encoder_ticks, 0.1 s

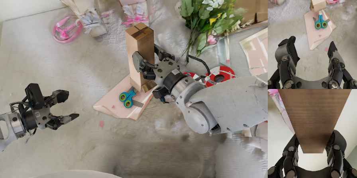R joints -6 -57 -49 -96 -159 -4 64, 459 -46 168, 78 62 0, -57 71 42, 62. L joints 71 -17 -38 -103 51 -26 12, 343 203 126, 39 -79 -48, -90 -44 0, 67. Camera 122 -218 855, 31 27 -91, -5 -95 -30
1979,1400,1493,958,233,2001,2780,62,2861,1850,1613,875,2625,1747,2182,67

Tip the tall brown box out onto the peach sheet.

1993,1400,1468,977,242,2028,2787,56,2861,1850,1613,875,2625,1747,2182,67
